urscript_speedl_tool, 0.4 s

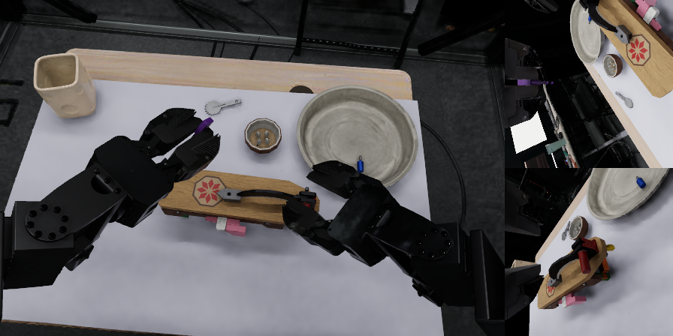R 75 560 215, -46 68 57, -62 21 -75, 40. L -69 465 262, 47 49 73, -70 -29 65, 7. Camera 759, 0 91 41, 100 0 0

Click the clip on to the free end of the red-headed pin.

speedl(in_tool([-0.018, -0.011, 0.003, 0.06, 0.07, 0.40]), a=5) # right
rq_move(131) # right
speedl(in_tool([-0.001, -0.020, 0.029, 0.26, -0.21, 0.20]), a=5) # left
rq_move(255) # left
